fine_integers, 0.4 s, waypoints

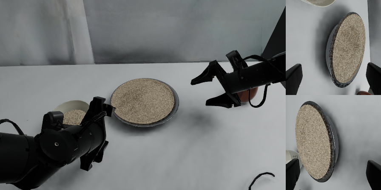R 448 -188 95, 28 74 -62, -18 -59 -79, 86. L 312 89 105, 76 -22 -61, 56 -24 79, 85. Camera 12 -18 494, 73 2 -69, 1 -100 -2
44792,-18781,9536,-22144,3568,-2193,8607,31226,8857,10487,19089,13360,7298,8514

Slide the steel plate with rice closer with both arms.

44789,-18780,9612,-22103,3582,-2178,8550,31175,8218,9743,19098,13664,7228,8530
